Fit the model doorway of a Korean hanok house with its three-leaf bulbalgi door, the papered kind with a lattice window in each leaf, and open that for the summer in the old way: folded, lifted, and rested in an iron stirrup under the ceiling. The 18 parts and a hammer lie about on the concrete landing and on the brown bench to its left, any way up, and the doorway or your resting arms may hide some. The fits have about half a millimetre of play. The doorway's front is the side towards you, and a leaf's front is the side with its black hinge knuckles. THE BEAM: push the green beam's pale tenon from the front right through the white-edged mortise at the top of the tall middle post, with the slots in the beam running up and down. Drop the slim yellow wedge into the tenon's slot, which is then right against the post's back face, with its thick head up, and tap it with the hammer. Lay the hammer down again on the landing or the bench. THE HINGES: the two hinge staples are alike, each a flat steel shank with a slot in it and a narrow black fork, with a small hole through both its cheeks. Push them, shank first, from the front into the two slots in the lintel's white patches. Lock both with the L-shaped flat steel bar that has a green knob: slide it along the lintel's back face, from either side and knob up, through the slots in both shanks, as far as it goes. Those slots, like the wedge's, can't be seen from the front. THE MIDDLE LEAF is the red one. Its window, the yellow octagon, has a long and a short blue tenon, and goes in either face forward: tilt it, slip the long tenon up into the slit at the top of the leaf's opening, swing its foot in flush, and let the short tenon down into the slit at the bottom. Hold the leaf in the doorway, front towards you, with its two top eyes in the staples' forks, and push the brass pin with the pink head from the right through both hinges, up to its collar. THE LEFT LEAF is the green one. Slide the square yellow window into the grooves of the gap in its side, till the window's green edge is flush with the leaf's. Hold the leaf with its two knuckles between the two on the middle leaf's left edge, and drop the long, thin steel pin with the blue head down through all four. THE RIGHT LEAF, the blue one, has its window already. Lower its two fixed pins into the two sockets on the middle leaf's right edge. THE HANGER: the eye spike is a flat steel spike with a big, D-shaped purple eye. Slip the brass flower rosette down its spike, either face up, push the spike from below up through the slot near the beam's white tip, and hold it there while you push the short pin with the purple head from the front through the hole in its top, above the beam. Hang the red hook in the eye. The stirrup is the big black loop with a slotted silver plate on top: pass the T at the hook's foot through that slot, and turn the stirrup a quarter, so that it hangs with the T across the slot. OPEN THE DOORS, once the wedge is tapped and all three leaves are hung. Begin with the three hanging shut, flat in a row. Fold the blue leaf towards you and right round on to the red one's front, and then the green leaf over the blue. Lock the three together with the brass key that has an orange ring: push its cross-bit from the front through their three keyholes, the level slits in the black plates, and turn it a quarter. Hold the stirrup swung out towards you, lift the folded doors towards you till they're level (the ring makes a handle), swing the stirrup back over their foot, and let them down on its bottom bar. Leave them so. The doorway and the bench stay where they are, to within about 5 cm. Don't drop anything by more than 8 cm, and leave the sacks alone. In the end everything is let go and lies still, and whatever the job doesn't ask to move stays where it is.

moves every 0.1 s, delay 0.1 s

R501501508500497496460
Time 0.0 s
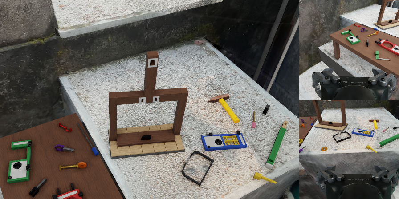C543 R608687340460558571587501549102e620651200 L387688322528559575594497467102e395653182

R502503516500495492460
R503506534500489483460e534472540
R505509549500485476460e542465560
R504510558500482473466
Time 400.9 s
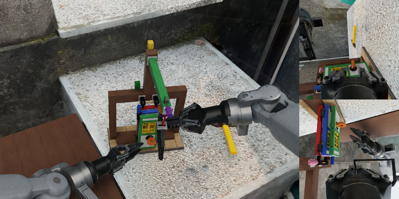C543 R516665401404528498503502400004e611611322 L507695405575517564481598496030e386633313

R504499500500508500496
R510498498499516501496
R512498497499522501496
R512499490499524501496
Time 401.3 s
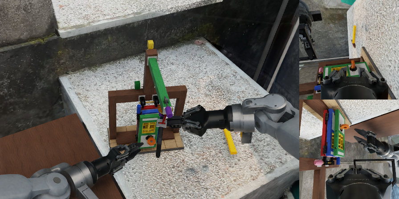C543 R518665403405528516484502401004e618608314 L507695405575517564481598496030e386633313

R510499488500525501496
R509499486499524501496
R508499485499523501496
R507499485500523501496
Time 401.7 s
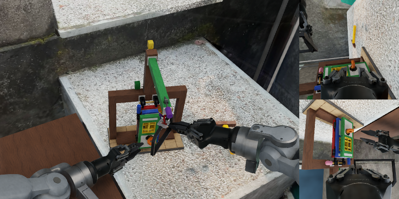C543 R524665402419528551447502415004e630607296 L507695405575517564481598496030e386633313

R506499485499523502496
R504500484499522502496
R504500485499521501496
R503500485499520501496
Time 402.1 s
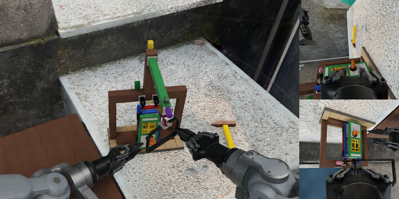C543 R528665399442527576421501439004e634609288 L507695405575517564481598496030e386633313

R502500487500520501496
R501502487500519501496
R499504486499518501496
R497504488499514500496
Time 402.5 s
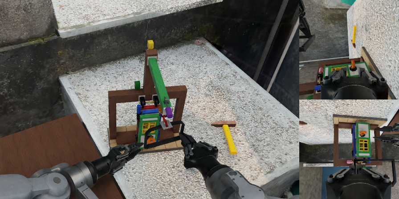C543 R531664395468526591406500467004e630605294 L507695405575517564481598496030e386633313

R495504490499510500496
R497503493499507501496
R497503495499504500496e492505514
R499502498e499507507
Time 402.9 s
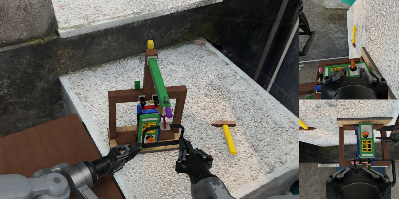C543 R531665393482526595402500481004e622601305 L507695405575517564481598496030e386633313

R498502498
hold
hold
R499501499
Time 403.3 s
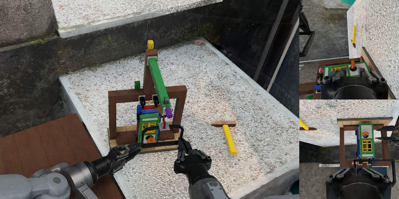C543 R531665392483527595402500482005e622602307 L507695405575517564481598496030e386633313

R497500499500500498496
R498500499
R498501499
hold
hold
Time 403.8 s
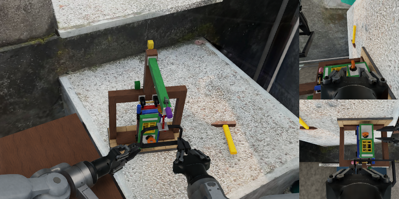C543 R530665392483527595402501482005e621602307 L507695405575517564481598496030e386633313

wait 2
R500498498
R501496496
R501495497
R501496500
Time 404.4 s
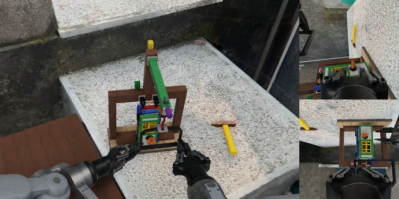C543 R530665391483528595402502482005e621602307 L507695405575517564481598496030e386633313

R500497501
R500497501
R500497501
R500497501
R500497501
R500497501
R500498501
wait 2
L505502503
L510504507
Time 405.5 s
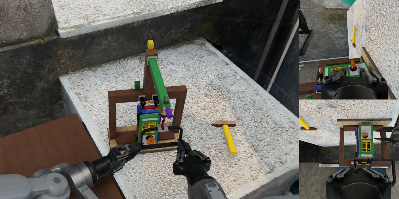C543 R530664391483528595402502482005e621601306 L508695405575517564481598496030e386633313

L512504510
L512502513e518494516
L511502513e519491516
L510502512
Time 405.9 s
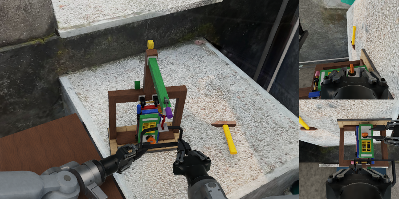C543 R530664391483528595402502482005e621601306 L513697408575517564481598496030e392633318

L505502511
L504501508
L502500505e507495505
L501499502e505494503
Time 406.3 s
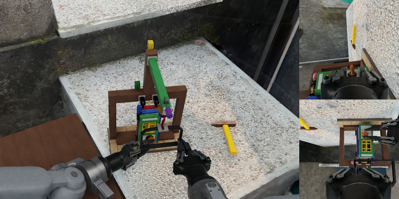C543 R530664391483527595402502482005e621601306 L516698412575517564481598496030e396632321

L499499501501500500471
L499499501501500500471
L499500501500500500482
L499500500500500500495
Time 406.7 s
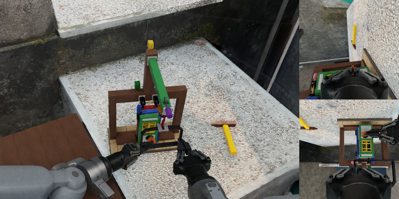C543 R530664391483527595402502482005e621601306 L516697412575517564481598497006e397631322

L499500500500500500495
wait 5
R500499500499500500496 L500500499499500500496
R500499499498499500496 L500499498498500499496
R501500498495496499496 L500497495495499497496
